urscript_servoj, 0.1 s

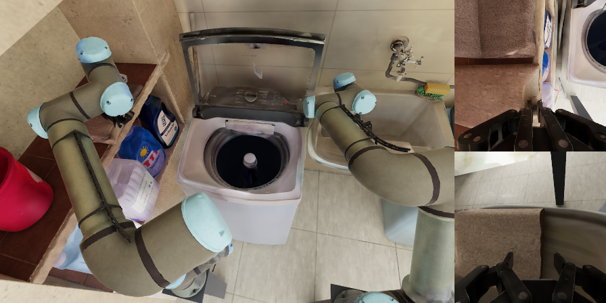R joints -72 -126 -75 -94 76 18, 634 -306 109, -30 -36 -88, -12 93 -34, 71. L joints -47 -80 -90 -89 103 225, 385 567 435, -1 30 -95, 1 -95 -30, 10. Camera -52 -3 1047, 51 22 -83, 21 -97 -13
servoj([-1.2517, -2.1984, -1.3046, -1.6389, 1.3178, 0.3127]) # right
rq_move(49) # right
servoj([-0.8142, -1.3902, -1.5662, -1.5490, 1.7982, 3.9279]) # left
rq_move(227) # left

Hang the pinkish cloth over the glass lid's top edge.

rq_move(50) # right
servoj([-0.8598, -1.3713, -1.5727, -1.5320, 1.8516, 3.8921]) # left
rq_move(255) # left
